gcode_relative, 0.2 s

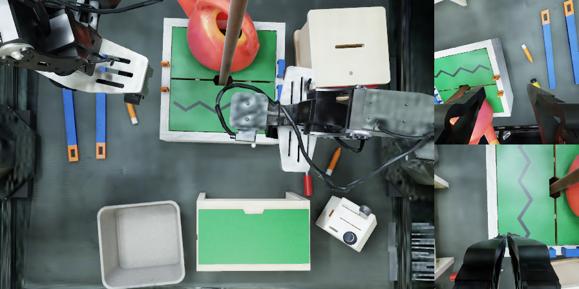R 52 -100 154, 4 32 -95, 100 -5 2, 0. L 99 136 220, 1 -16 -99, 24 96 -16, 57. Camera -2 3 701, 3 -3 -100, 0 -100 3

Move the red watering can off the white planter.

T1 G91 G1 X8.2 Y-2.9 Z-0.6 A-5.4 B0.0 C0.3 S0.0
T2 G91 G1 X13.1 Y-1.2 Z20.3 A0.3 B2.4 C5.0 S55.8
